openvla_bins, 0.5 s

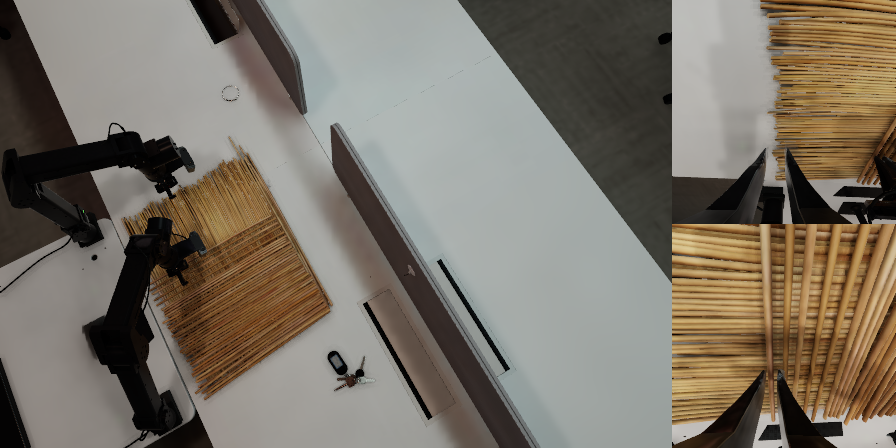R -468 122 1283, 2 27 96, 53 81 -24, 13. L -500 -123 1274, -1 24 97, 52 83 -20, 21. Camera 1303, -1 -24 -97

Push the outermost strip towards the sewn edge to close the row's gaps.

151 155 98 128 128 129 76 143 152 129 128 128 129 36
